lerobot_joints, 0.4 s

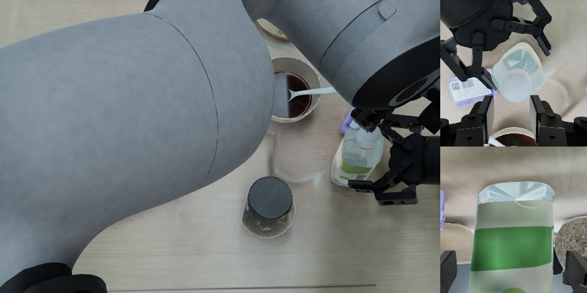R joints 1 28 -30 -140 74 98 -31, 396 -257 58, 19 89 -43, -97 22 3, 85. L joints -33 23 -20 -102 7 124 38, 411 -255 203, -2 -4 -100, -68 73 -1, 30. Camera 113 -34 893, 34 0 -94, -1 -100 0
{"right_j1.pos": 0.6, "right_j2.pos": 28.3, "right_j3.pos": -29.6, "right_j4.pos": -139.7, "right_j5.pos": 74.4, "right_j6.pos": 98.1, "right_j7.pos": -31.5, "right_grip.pos": 100, "left_j1.pos": -32.8, "left_j2.pos": 23.4, "left_j3.pos": -19.5, "left_j4.pos": -101.6, "left_j5.pos": 6.5, "left_j6.pos": 124.3, "left_j7.pos": 37.6, "left_grip.pos": 35}

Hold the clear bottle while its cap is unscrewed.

{"right_j1.pos": 0.5, "right_j2.pos": 28.3, "right_j3.pos": -29.6, "right_j4.pos": -139.7, "right_j5.pos": 74.4, "right_j6.pos": 98.1, "right_j7.pos": -31.5, "right_grip.pos": 100, "left_j1.pos": -33.1, "left_j2.pos": 22.8, "left_j3.pos": -18.9, "left_j4.pos": -101.8, "left_j5.pos": 8.4, "left_j6.pos": 122.9, "left_j7.pos": 35.8, "left_grip.pos": 36}
